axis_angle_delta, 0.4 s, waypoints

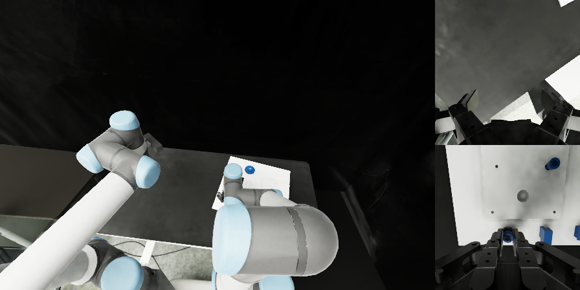R 358 -109 41, 0 0 -100, -27 -96 0, 14. L 336 247 307, 3 0 -100, -68 -74 -2, 85. Camera -127 -43 964, 70 1 -71, 3 -100 3

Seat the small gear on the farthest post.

right position: 0.0 0.0 3.9; rotation: -0.08 -1.00 -0.03 0.1; gripper: 0.0
left position: 0.0 0.0 0.0
